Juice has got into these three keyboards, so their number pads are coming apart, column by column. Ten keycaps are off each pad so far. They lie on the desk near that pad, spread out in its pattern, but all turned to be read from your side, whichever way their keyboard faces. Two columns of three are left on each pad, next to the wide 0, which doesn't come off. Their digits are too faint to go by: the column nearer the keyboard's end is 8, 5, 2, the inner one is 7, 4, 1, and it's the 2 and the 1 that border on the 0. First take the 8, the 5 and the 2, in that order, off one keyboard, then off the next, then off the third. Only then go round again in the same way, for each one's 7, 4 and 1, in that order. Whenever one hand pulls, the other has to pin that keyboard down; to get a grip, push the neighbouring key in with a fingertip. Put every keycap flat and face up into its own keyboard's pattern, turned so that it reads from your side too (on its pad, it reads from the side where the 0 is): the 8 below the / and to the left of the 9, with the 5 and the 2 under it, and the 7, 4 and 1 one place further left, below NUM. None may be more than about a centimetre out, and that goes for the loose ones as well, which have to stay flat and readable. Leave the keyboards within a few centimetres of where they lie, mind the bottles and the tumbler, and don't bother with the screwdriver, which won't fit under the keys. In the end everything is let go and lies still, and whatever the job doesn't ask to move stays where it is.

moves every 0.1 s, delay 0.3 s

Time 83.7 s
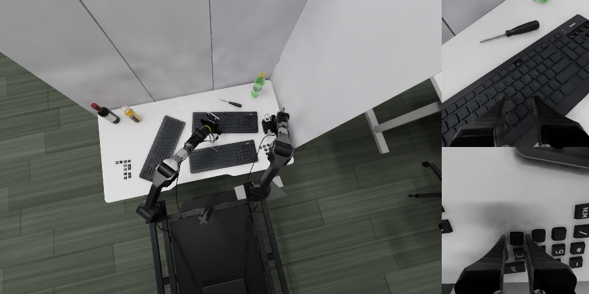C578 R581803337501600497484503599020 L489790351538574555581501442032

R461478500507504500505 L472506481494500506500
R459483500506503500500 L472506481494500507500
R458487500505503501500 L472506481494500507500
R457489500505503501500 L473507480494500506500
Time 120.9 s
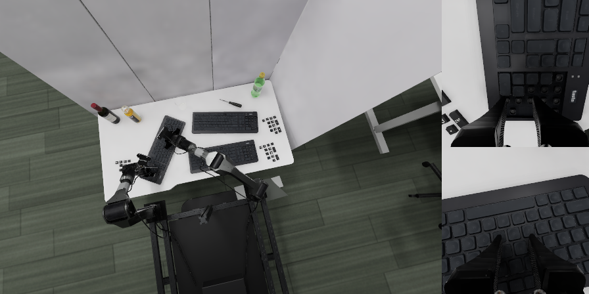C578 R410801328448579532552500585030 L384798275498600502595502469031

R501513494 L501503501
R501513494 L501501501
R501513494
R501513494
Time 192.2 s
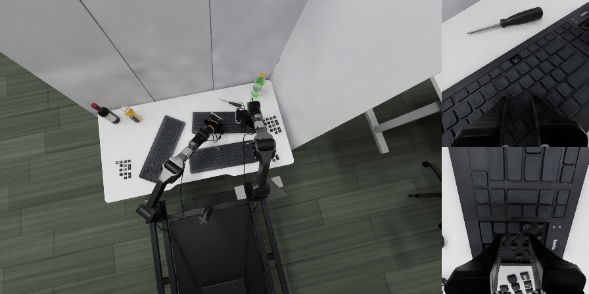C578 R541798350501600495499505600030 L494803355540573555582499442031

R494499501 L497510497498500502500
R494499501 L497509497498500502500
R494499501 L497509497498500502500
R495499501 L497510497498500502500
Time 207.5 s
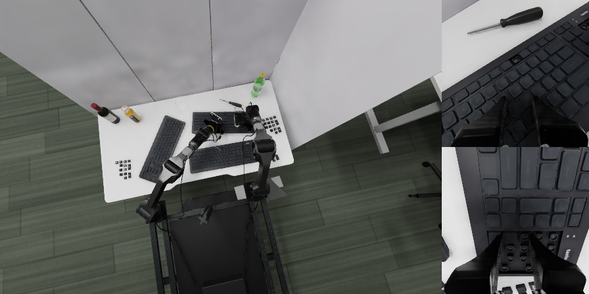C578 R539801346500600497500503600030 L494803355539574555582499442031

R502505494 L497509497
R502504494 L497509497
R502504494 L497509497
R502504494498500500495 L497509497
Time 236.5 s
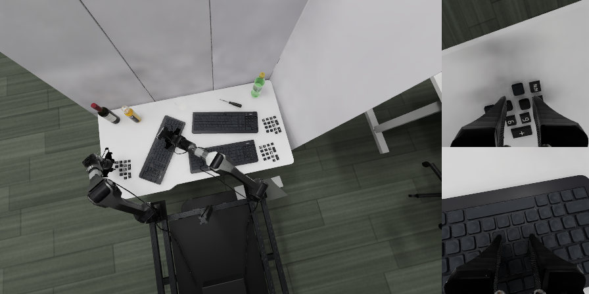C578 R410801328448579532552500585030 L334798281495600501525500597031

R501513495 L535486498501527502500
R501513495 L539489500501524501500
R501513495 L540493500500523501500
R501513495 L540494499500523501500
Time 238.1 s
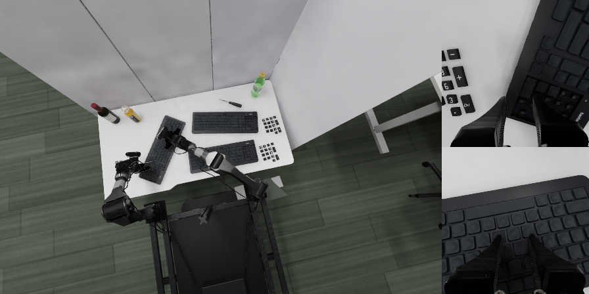C578 R410801328448579532552500585030 L379795278498600504600503498031

R501513495 L515503500500514501500
R501513495 L514503501499513501500
R501513495 L512503500499512501500
R501513495 L510504500499510501500
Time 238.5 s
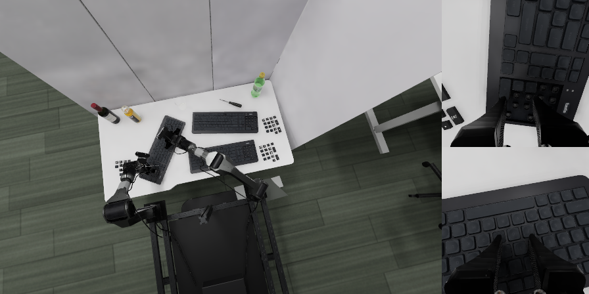C578 R410801328448579532552500585030 L386796277498600503598502481031

R501513495 L506503500499508501500
R501513495 L502505500499505500500
R501513495 L500507500500503500500
R501513495 L500509500
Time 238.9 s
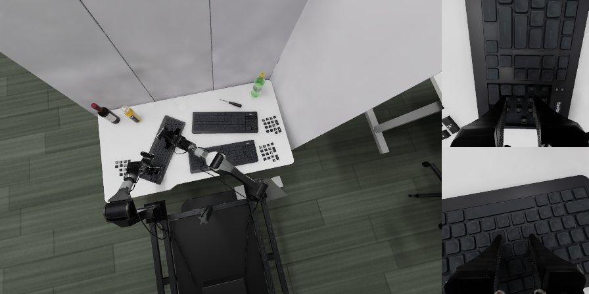C578 R410801328448579532552500585030 L390797278498600503596502471031

R501513495 L500508500
R501513495 L499505501
R501513495 L499502501
R501513495
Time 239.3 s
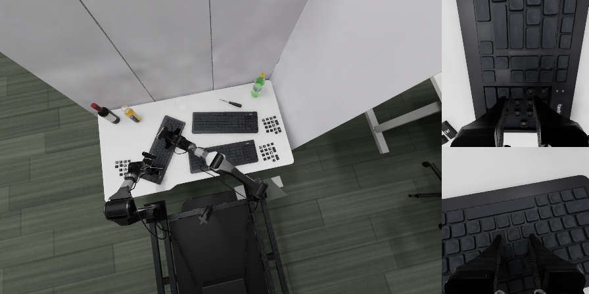C578 R410801328448579532552500585030 L390799278498600502595502469031

R501513495
R501513495
R501513495
R501513495
R501513495
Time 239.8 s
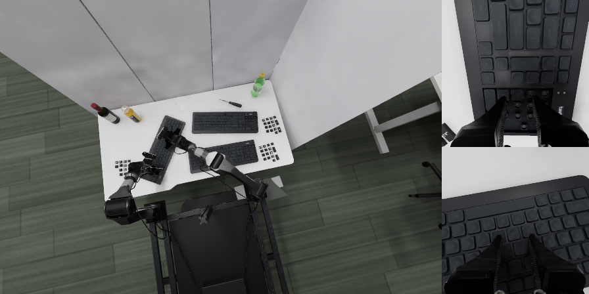C578 R410801328448579532552500585030 L390800278498600503595502469031

R501513495
R501513495
R501513495
R501513495
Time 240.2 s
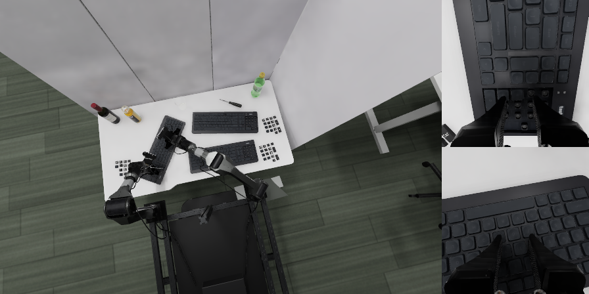C578 R410801328448579532552500585030 L390800278498600503595502468031

R501513495
R501513495 L500502500
R501513495 L500505501500501500500
R501513495 L500506500
R501513495 L500506500
R501513495 L500506500
R501513495 L500506499
R501513495 L500506498
R501513495 L500506497
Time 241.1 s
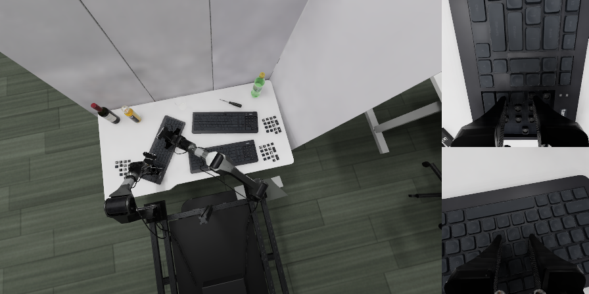C578 R410801328448579532552500585030 L390802278498600503594502467031

R501513495 L500505497
R501513495 L501505496
R501513495 L501504496
R501513495 L500504497
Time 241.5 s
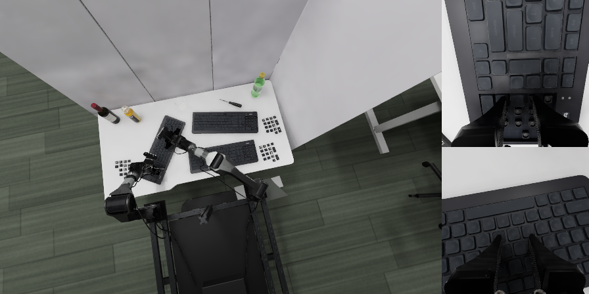C578 R410801328448579532552500585030 L390803278498600503594503467031

R501513495 L500504497
R501513495 L500503497
R501513495 L500504497499500500495
R501513495 L500504497499500500495
R501513495 L500504496499499500493
R501513495 L501504496499499500493
R501513495 L502504496498499500493
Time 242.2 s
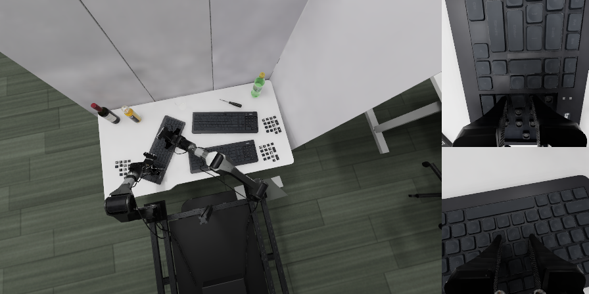C578 R410801328448579532552500585030 L390803278498600504594503467027

R501513495 L503504495498499499493
R501513495 L504504495498499499493
R501513494 L504504495498499499493
R501513495 L504504495498499499493
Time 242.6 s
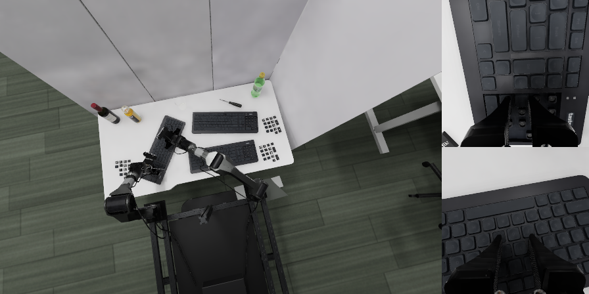C578 R410801328448579532552500585030 L389803278497600504594504466019

R501513495 L503504496498498499494
R501513495 L502504496498498499495
R501513495 L502504495498498499495
R501513495 L502504496498498499495
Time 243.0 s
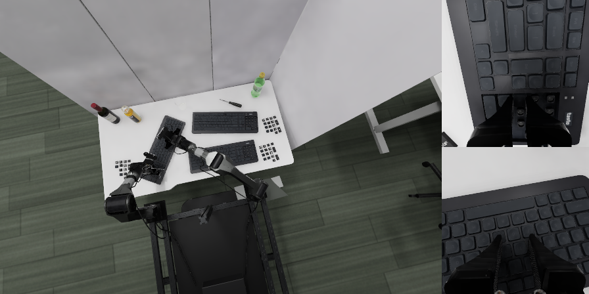C578 R410801328448579532552500585030 L389803278497600504594504465014

R501513495 L500497498500498499506
R501513495 L499489501502498500500
R501513495 L499486500504499500500
R501513495 L500484500505499500500
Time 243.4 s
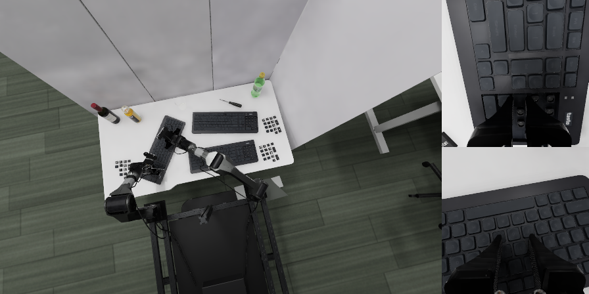C578 R410801328448579532552500585030 L389803278497600504594504465014

R501513495 L500486502505499500500
R501513495 L501492499
R501513495 L501497497
R501513495 L501498497
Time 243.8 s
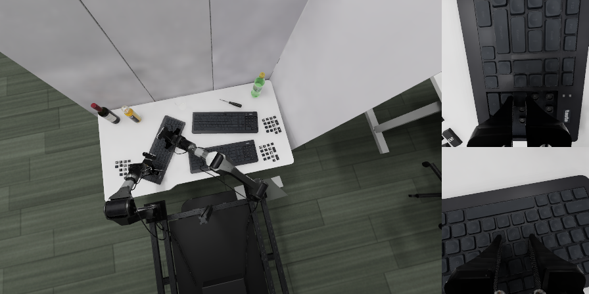C578 R410801328448579532552500585030 L389799280496599510594507466014

R501513495 L501498497
R501513495 L501498497
R501513494 L501498498
R501513495 L501499498
R501513495
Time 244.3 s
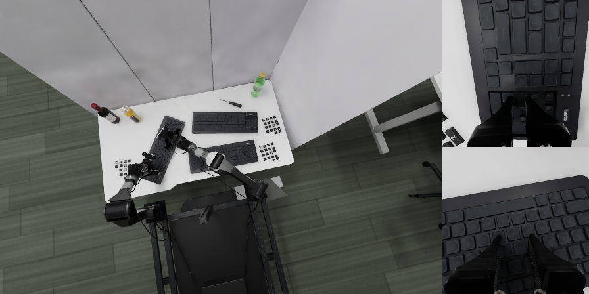C578 R410801328448579532552500585030 L389799279496599510594507466014

R501513495
R501513495
R501513495
R501513495
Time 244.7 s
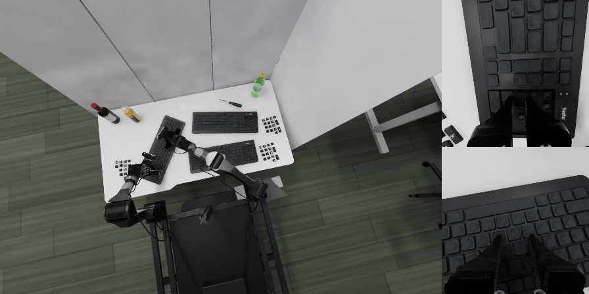C578 R410801328448579532552500585030 L389798279497599510594506466014

R501513495 L500492500503500501500
R501513495 L500483500507500501500
R501513495 L500486500507476498500
R501513495 L499493500505453494500
R501513495 L499499500504436491500
R501513495 L499500500504431490500
R501513495 L488500500502445493500
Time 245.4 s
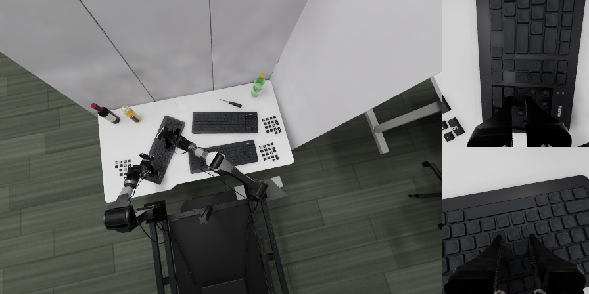C578 R410801328448579532552500585030 L389794278496599516599506488014

R501513495 L477500500499461496500
R501513494 L469500500498472498500
R501513495 L466500502498475498500
R501513495 L465500503498475498500
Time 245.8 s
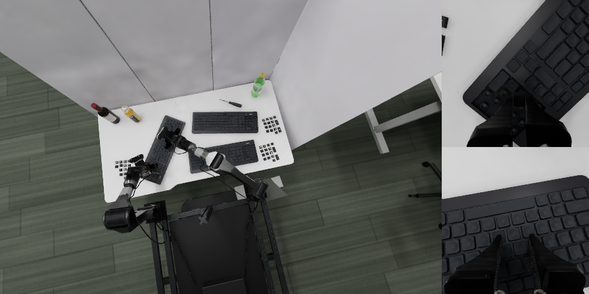C578 R410801328448579532552500585030 L388795277495599515588497548014

R501513495 L465499503497475498500
R501513495 L464499503498475498500
R501513495 L463500502498475498500
R501513495 L462500502498475498500
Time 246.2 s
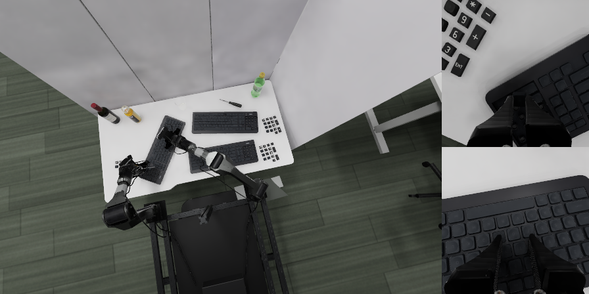C578 R410801328448579532552500585030 L376794276493599510568498573014

R501513495 L461500502498475498500
R501513495 L460501501499476498500
R501513495 L459501501499476498500
R501513495 L458502501499476498500
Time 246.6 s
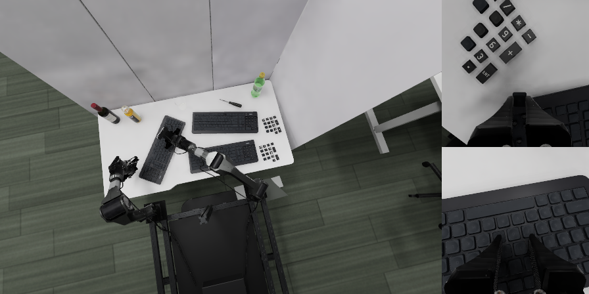C578 R410801328448579532552500585030 L366794275493600505548499588014

R501513495 L458502501499476498500
R501513495 L459504501499477498500
R501513495 L462506501499479498500
R501513495 L472505501499484499500
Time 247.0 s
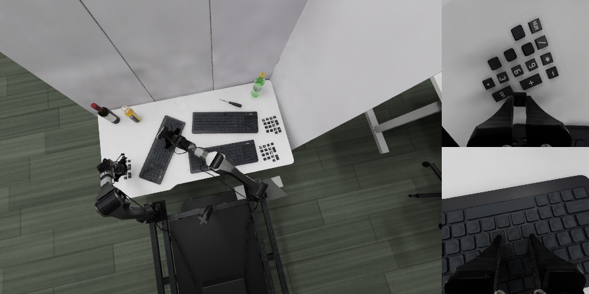C578 R410801328448579532552500585030 L353795275494600502522499598014

R501513495 L478507502499487499500
R501513495 L481508502498489499500
R501513495 L482509501498491498500
R501513495 L484508501498492498500
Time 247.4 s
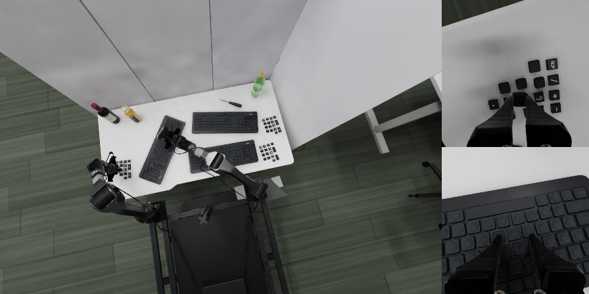C578 R410801328448579532552500585030 L341797275496600500499500600014

R501513495 L487507501499494499500
R501513495 L490505502499495500500
R501513495 L493506502500497500500
R501513495 L495508502
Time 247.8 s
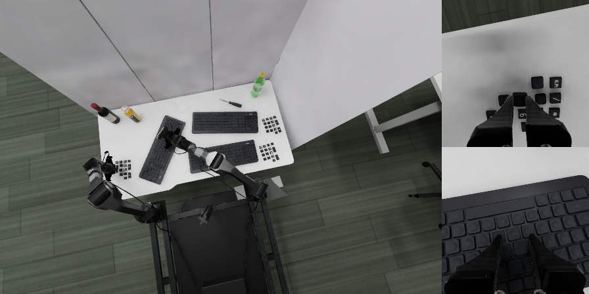C578 R410801328448579532552500585030 L337799275498600497491502600014

R501513495 L496509502
R501513495 L496509502
R501513495 L496507502
R501513495 L496505502
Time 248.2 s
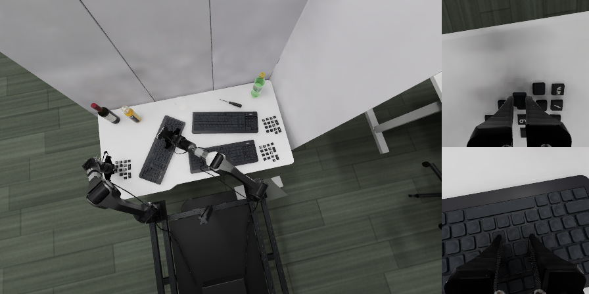C578 R410801328448579532552500585030 L336801275499600496488504599014

R501513495 L497504502
R501513495 L497503502
R501513495 L497503502
R501513495 L497504502
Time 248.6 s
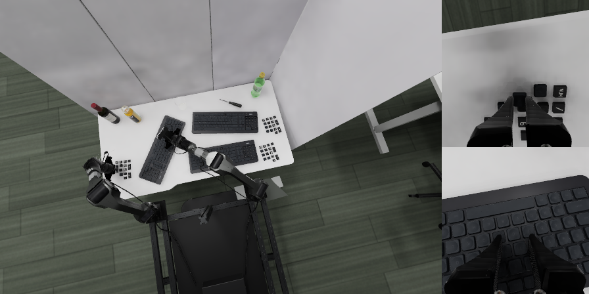C578 R410801328448579532552500585030 L336802275500600496488504599014

R501513495 L498503502
R501513495 L498501501
R501513495
R501513495
R501513495
R501513495
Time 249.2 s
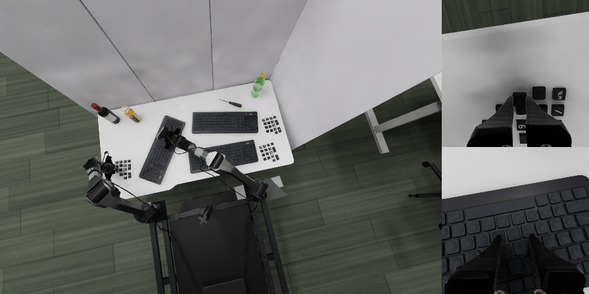C578 R410801328448579532552500585030 L336803275499600497488503599014

R501513495
R501513495 L499502501
R501513495 L499504501
R501513495 L499505501
R501513495 L499505501
R501513495 L500505501
R501513495 L500504501
R501513495 L501503500
R501513495 L501503500
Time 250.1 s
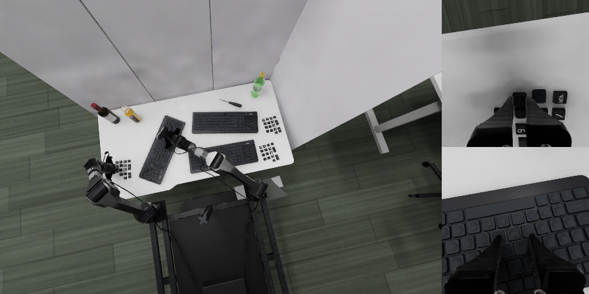C578 R410801328448579532552500585030 L335804275499600497488503599014

R501513495 L501502500499500500514
R501513495 L501501499
R501513495 L502501500500500500496
R501513495 L502500500500501500493
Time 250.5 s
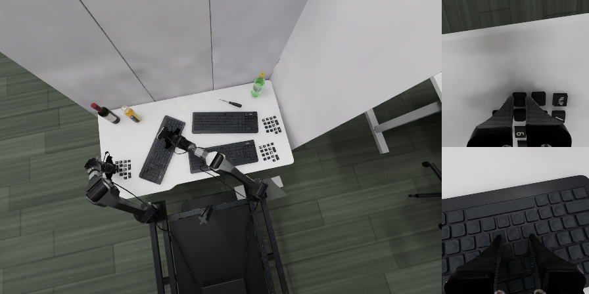C578 R410801328448579532552500585030 L335805276499600497487503599017

R501513495
R501513495
R501513495
R501513495
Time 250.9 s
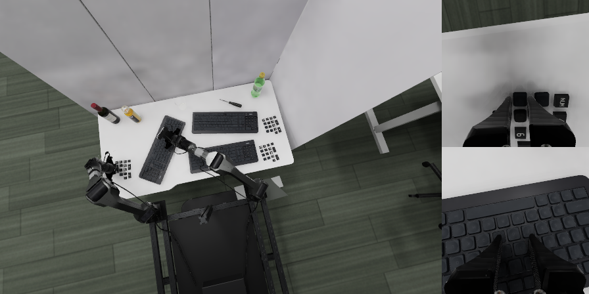C578 R410801328448579532552500585030 L335806275499600497487503599018

R501513495 L500492500501500501500
R501513495 L500485500502500503500
R501513495 L500477500504500504500
R501513495 L500472500505500505500
R501513495 L499480500502524504513
R501513495 L500489500499547503513
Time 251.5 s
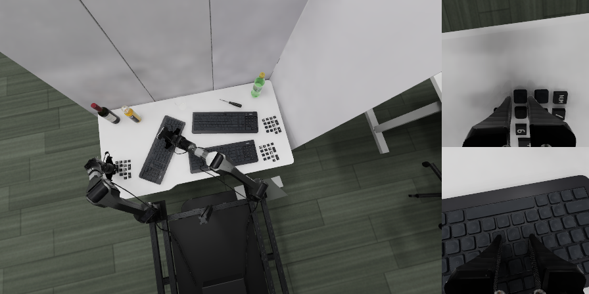C578 R410801328448579532552500585030 L336803275498600498487502599019

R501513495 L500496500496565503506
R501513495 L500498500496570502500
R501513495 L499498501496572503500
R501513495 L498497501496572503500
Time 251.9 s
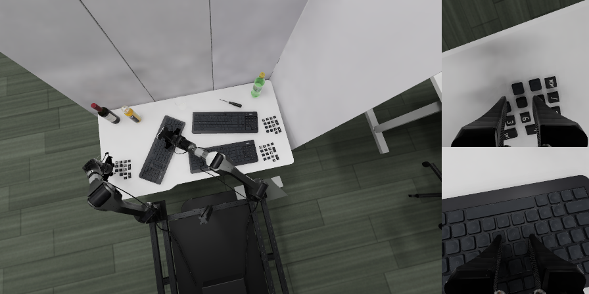C578 R410801328448579532552500585030 L335798275494600501526500596031

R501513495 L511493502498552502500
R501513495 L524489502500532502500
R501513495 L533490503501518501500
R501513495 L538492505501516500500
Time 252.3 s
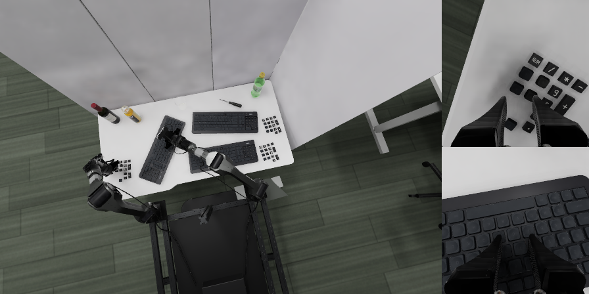C578 R410801328448579532552500585030 L334798276495600502583504556031

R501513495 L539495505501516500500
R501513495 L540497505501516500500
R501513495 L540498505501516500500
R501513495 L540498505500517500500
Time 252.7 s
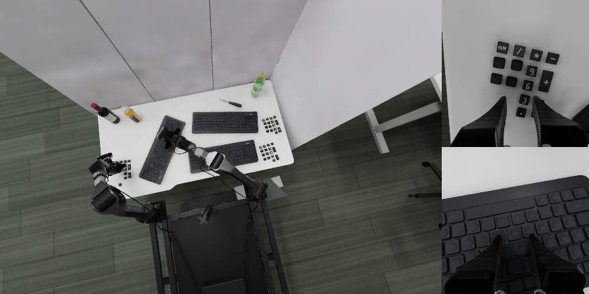C578 R410801328448579532552500585030 L346795276495600502595504531031

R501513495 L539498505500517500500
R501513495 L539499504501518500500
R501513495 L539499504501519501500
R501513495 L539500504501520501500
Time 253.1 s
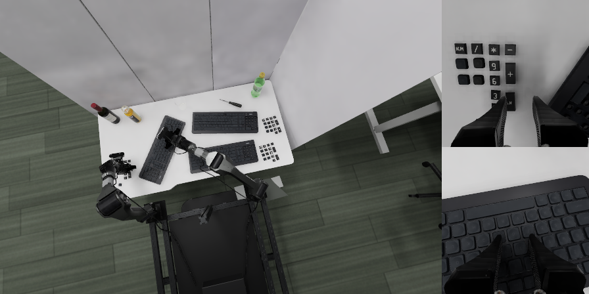C578 R410801328448579532552500585030 L358795277496600503599503515031

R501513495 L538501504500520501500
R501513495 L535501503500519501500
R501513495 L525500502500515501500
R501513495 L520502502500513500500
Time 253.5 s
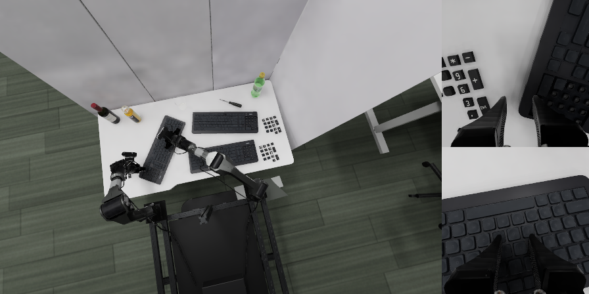C578 R410801328448579532552500585030 L371795278497600504600503495031

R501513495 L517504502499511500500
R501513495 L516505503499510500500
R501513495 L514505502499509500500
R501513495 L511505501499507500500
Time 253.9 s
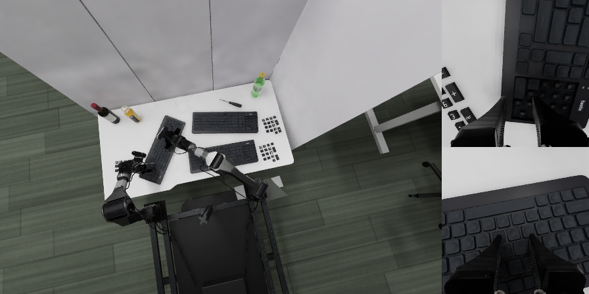C578 R410801328448579532552500585030 L381796279498600503597503477031

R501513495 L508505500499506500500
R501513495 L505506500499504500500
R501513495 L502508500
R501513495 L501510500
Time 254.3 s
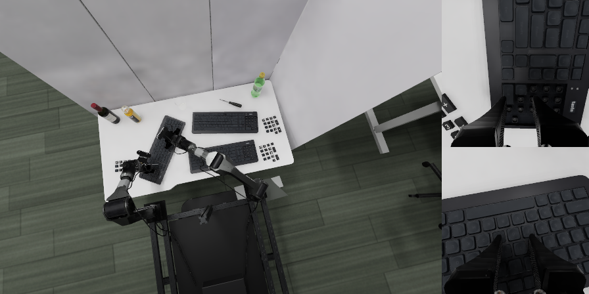C578 R410801328448579532552500585030 L384796279498600503595503470031

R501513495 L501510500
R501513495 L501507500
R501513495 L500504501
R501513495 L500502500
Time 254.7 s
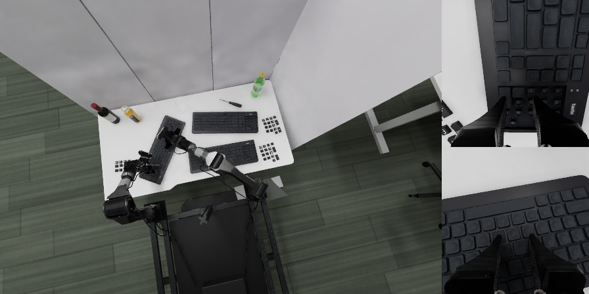C578 R410801328448579532552500585030 L385798279498600503595502469031

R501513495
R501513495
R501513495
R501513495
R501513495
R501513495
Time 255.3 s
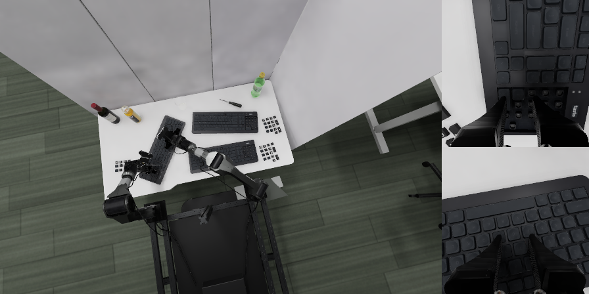C578 R410801328448579532552500585030 L385800279498600503595502468031

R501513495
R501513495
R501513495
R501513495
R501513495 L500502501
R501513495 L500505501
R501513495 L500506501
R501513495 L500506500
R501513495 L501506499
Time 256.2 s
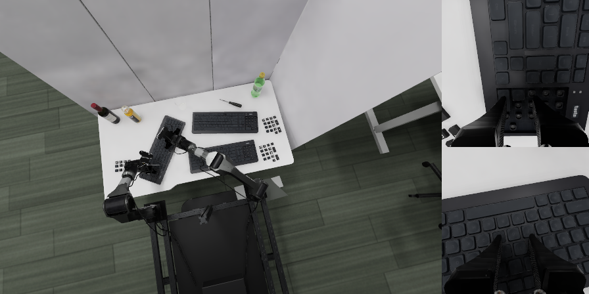C578 R410801328448579532552500585030 L385800280498600502594502467031

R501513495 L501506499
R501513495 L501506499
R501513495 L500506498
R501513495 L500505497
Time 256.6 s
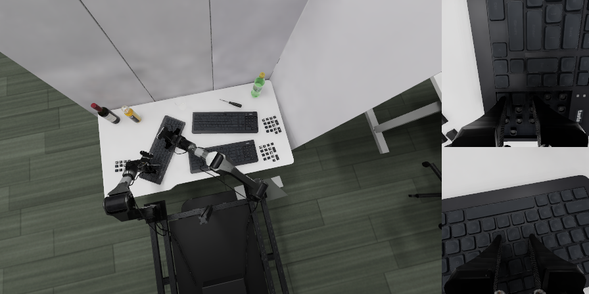C578 R410801328448579532552500585030 L385802280498600502594502467031

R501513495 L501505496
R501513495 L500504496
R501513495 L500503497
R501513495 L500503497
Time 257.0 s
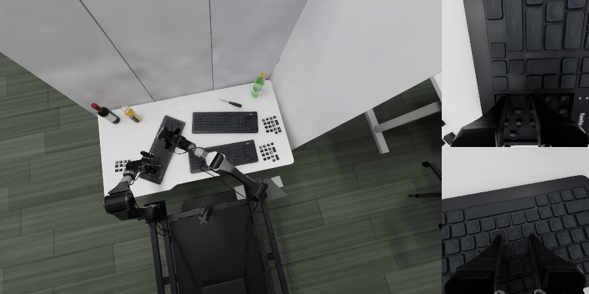C578 R410801328448579532552500585030 L385803280498600503594503467031

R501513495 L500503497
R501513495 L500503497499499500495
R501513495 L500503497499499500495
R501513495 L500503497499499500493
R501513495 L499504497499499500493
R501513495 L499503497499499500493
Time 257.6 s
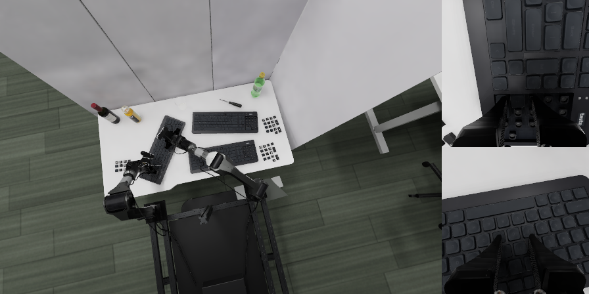C578 R410801328448579532552500585030 L386803280498600503594503466027

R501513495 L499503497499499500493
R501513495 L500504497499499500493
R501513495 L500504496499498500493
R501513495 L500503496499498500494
